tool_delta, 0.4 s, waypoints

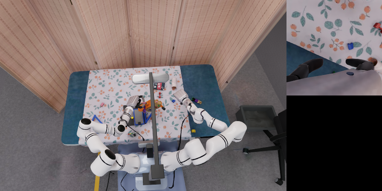R 253 1176 567, 0 100 1, -50 -1 87, 44, tips -9 93 127, -21 128 150, -26 82 95, -39 82 75, -56 86 66. L -14 1147 534, 91 40 7, -2 -13 99, 12, tips 13 96 110, 38 116 137, 39 81 90, 54 82 79, 65 87 60. Camera 1359, -2 89 46, 100 2 0

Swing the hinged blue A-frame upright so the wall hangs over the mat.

R500500500500500500506t500500500i500499500 L532494451494487501488i500500500r500500500
